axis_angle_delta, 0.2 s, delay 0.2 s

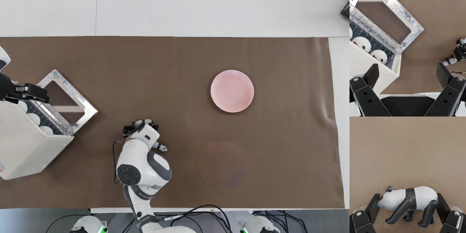R 508 135 32, 49 4 -87, 2 -100 -3, 80. L 556 413 325, -9 -2 -100, -1 -100 2, 88. Camera 448 -7 879, 11 0 -99, 0 -100 0

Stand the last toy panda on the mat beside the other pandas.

right position: 0.4 0.3 -2.5; rotation: -0.92 0.39 0.01 1.6; gripper: 4.0
left gripper: 8.8
